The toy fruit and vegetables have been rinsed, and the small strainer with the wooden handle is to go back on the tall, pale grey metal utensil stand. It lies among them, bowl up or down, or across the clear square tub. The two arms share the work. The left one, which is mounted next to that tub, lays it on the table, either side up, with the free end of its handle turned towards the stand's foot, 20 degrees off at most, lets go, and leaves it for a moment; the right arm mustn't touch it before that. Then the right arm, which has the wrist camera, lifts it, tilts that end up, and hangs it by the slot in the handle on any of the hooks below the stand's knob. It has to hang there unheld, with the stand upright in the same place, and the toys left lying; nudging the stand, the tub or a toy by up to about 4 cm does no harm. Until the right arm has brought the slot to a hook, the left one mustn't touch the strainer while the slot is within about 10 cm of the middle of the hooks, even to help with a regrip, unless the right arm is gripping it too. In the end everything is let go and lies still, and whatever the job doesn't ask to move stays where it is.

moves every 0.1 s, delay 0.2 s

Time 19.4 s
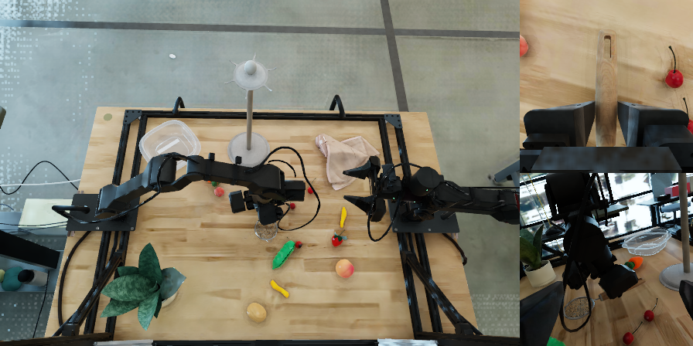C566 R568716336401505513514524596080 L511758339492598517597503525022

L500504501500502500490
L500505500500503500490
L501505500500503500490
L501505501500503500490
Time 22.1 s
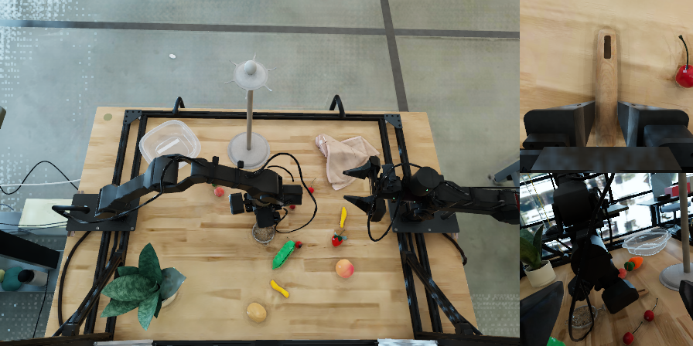C566 R568716336401505513514524596080 L511765339494598517598503518022

L500500500500500500520
L500500500500500500518
hold
hold
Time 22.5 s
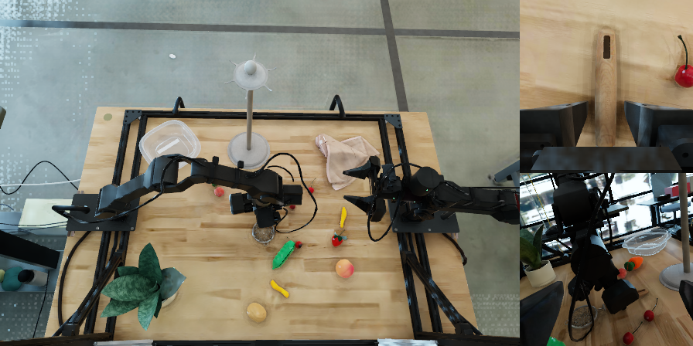C566 R568716336401505513514524596080 L511765339494598517598503518041

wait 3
L500490498
L500480497500500499500
L495466495501500495500
L490457494501500492500
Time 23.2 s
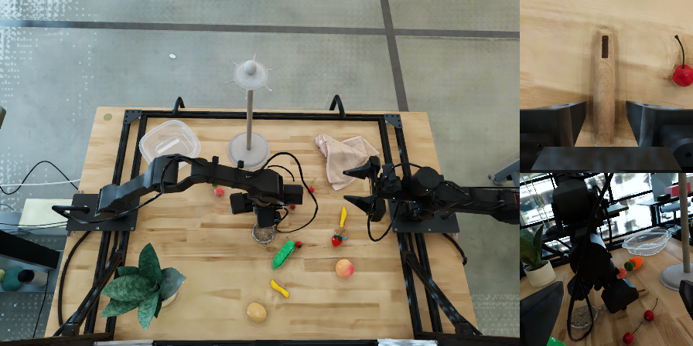C566 R568716336401505513514524596080 L511764339494598517598503518041

L475461495501500487500
L462467497501500483500
L455470499501500482500
L457469499501500482500
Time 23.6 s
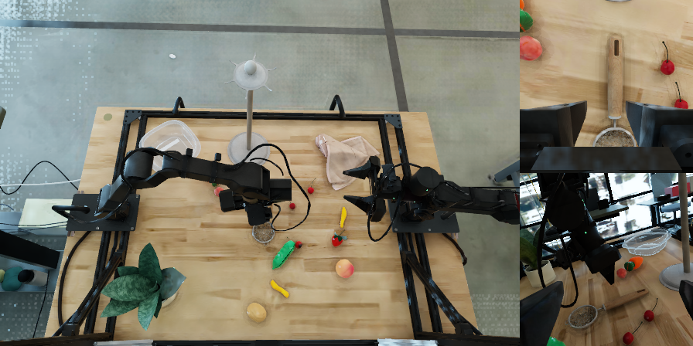C566 R568716336401505513514524596080 L504748336507598518598489518041

L456469499502500482500
L456470499502500481500
L456469500501500481500
L455470499501500481500
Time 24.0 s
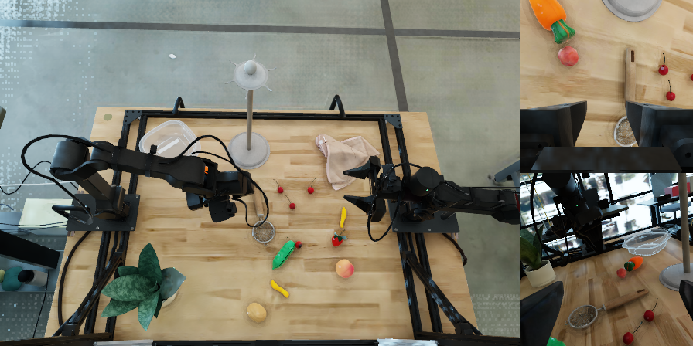C566 R568716336401505513514524596080 L485733335535591520591461517041

L455470499502500482500
L456469499502500482500
L465475500501500485500
L473482500501499489500
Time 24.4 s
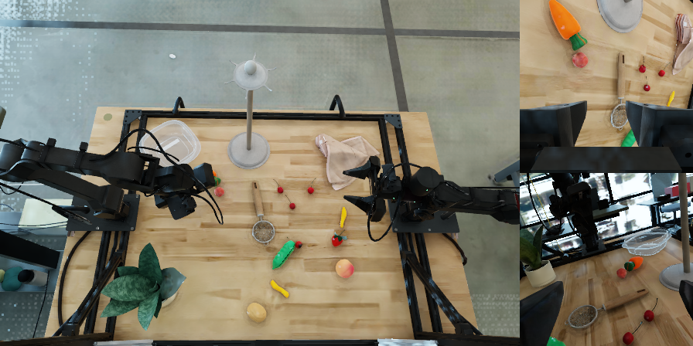C566 R568716336401505513514524596080 L467720335558579522577439516041

L487491500500499495500
L495497500
hold
hold
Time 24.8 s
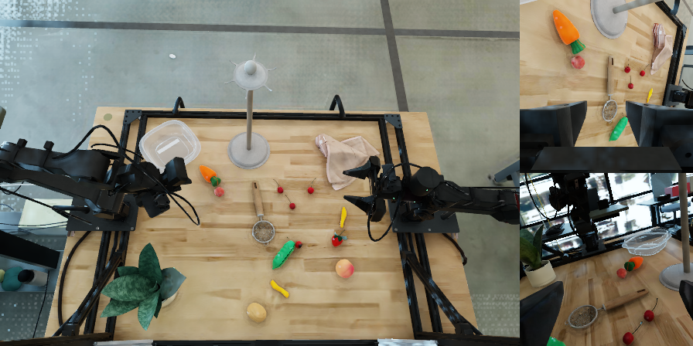C566 R568716336401505513514524596080 L461715335565573523571432517041

hold
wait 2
R500498500499500499500
R500496500497500497500
R499494501496501496500
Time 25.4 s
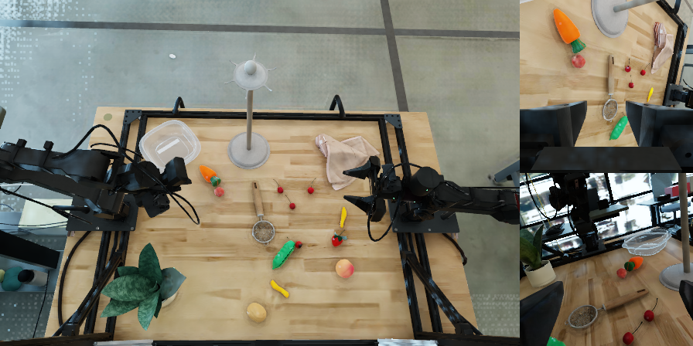C566 R568716336401505513514524596080 L461715335565573523571432516041

R498493501495501494500
R497491500494501493500
R496490501493502492500
R494490501492502491500
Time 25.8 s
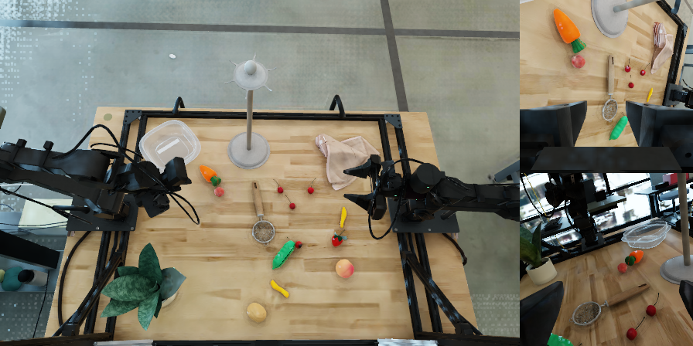C566 R567713336402514513517530594080 L461715335565573523571432516041

R492489502491502490500
R490488502490503489500
R487489502490504488500
R483489502490504487500
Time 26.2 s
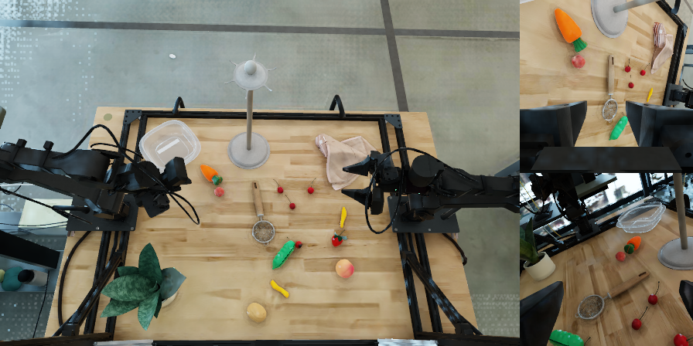C566 R564709336405529513524538589080 L461715335565573523571432516041

R480491504489505487500
R478492504489506486500
R475496503489507486500
R472499503489507485500
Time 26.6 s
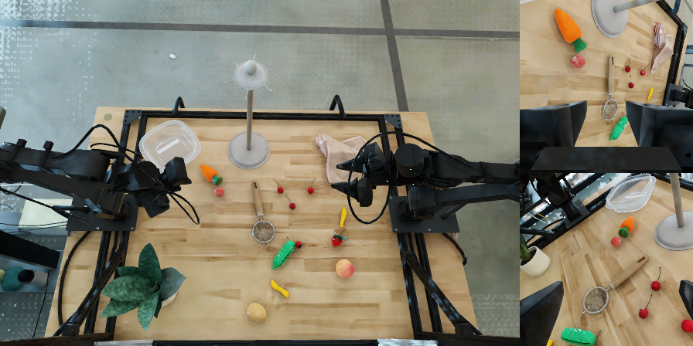C566 R556706338414549514539545581080 L461715335565573523571432516041

R470501504489508485500
R468505504490508484500
R467509503490508485500
R466513504491510485500
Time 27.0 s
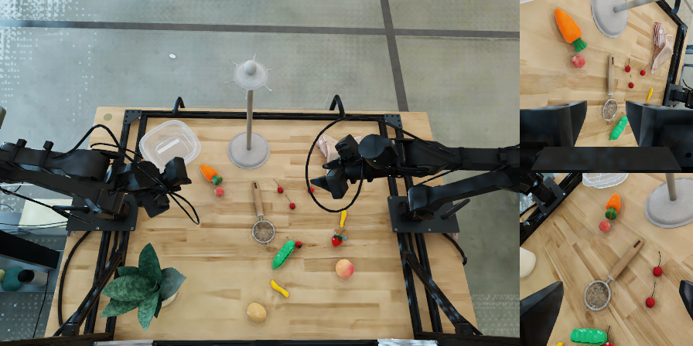C566 R546706339426566514554546570080 L461715335565573523571432516041

R467517505492511485500
R467521504493510485500
R469525504493510485500
R471529504493511485500
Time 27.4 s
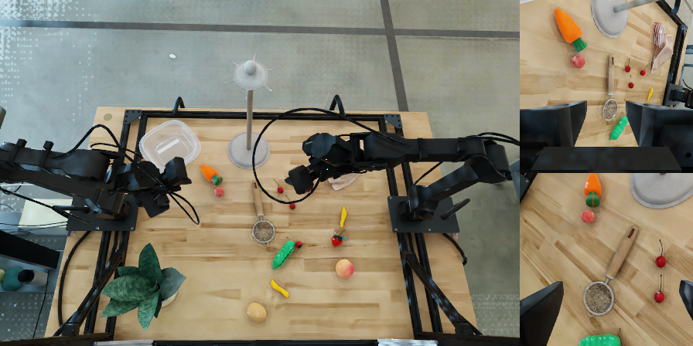C566 R532712340444581514572540556080 L461715335565573523571432516041

R474531504494511486500
R476533503496510486500
R479535503496510487500
R482535503497510488500
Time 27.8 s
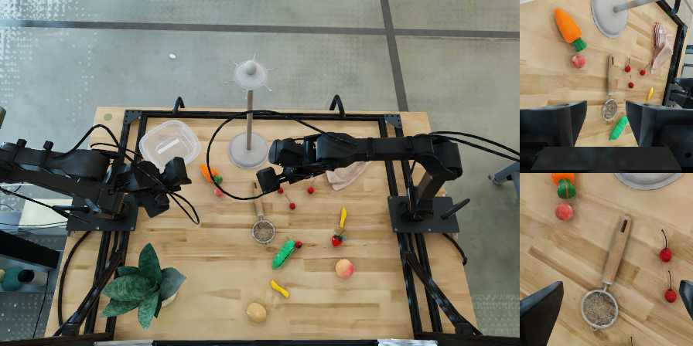C566 R521724341464592514586528542080 L461715335565573523571432516041

R485535502497509488500
R488534501498508489500
R491533501499508490500
R493529501499507491500
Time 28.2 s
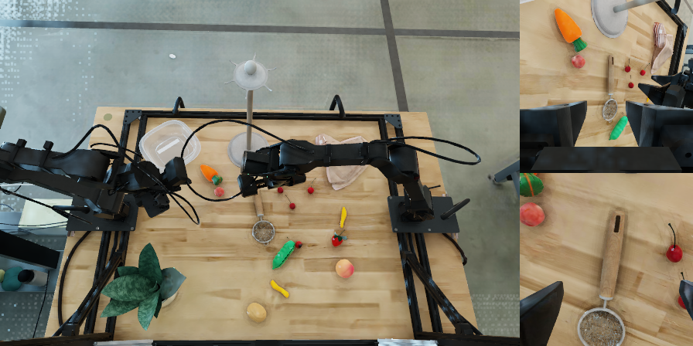C566 R514740342484598514595511528080 L461715335565573523571432516041

R495526501499506492500
R496521501500505494500
R498518501500504495500
R499513500500503496500
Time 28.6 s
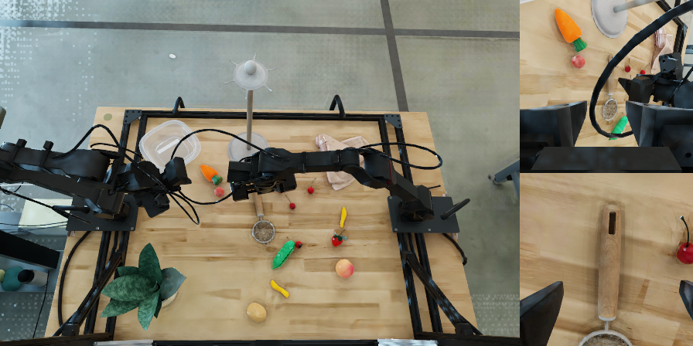C566 R512751342496599514598501520080 L461715335565573523571432516041

R500507501
R500503500
hold
hold
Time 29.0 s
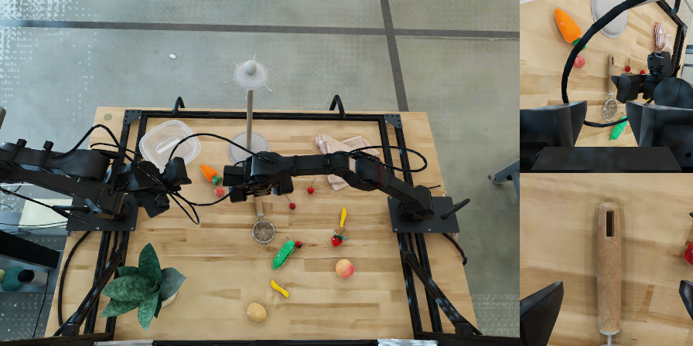C566 R512754343500599514599497517080 L461715335565573523571432516041

hold
hold
R499508496500500500465
R497516494500501500465
R497517493500501500476
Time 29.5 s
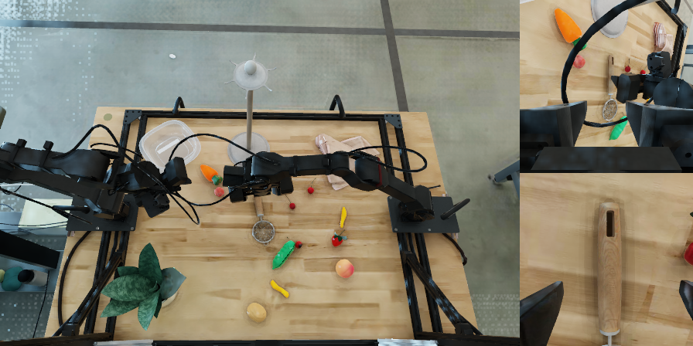C566 R511754342500599514599498517074 L461715335565573523571432516041

R499509496500501500494
R499507500500500500494
R500509501500500500494
R500509501
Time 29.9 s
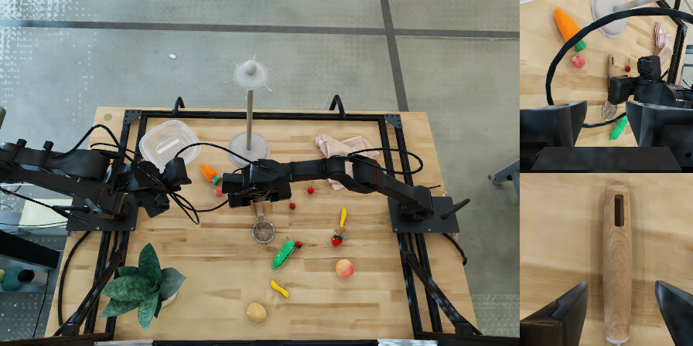C566 R511759340500599514599498516045 L461715335565573523571432516041

R500507501
R500505501
R500506501
R500506500
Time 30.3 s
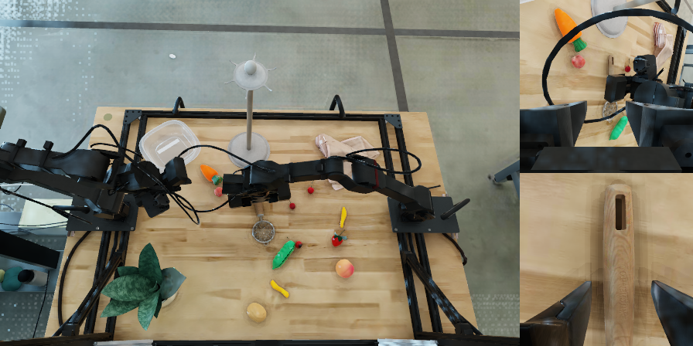C566 R510762341500599514599498516040 L461715335565573523571432516041

R501505501
R501504501
R500503500500500500460
R500501500500500500460
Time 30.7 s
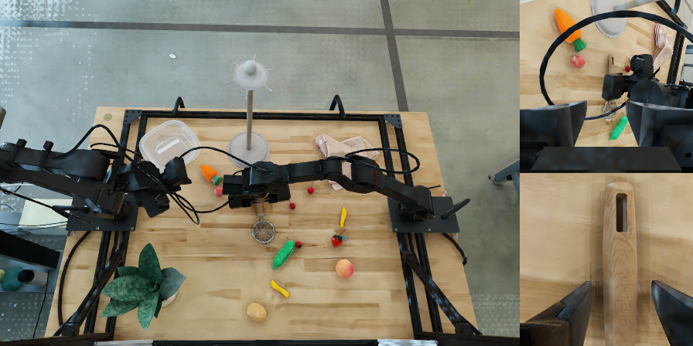C566 R510764341500599514599498516040 L461715335565573523571432516041

R500500500500500500473
R500500500500500500478
R500500500500500500478
R500500500500500500478
